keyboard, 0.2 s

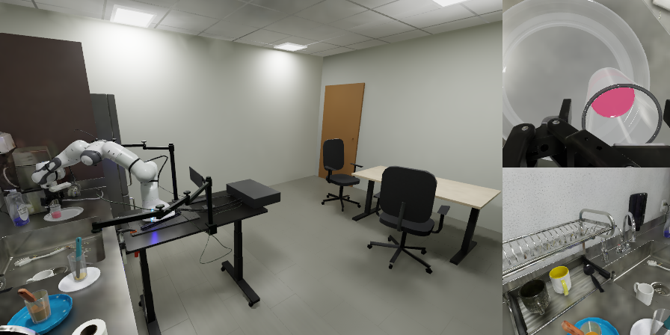R -1426 726 1561, 3 100 0, -18 1 -98, 88. Camera 984, 0 26 97, 100 0 0

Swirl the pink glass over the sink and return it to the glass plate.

> a1 f1 x1
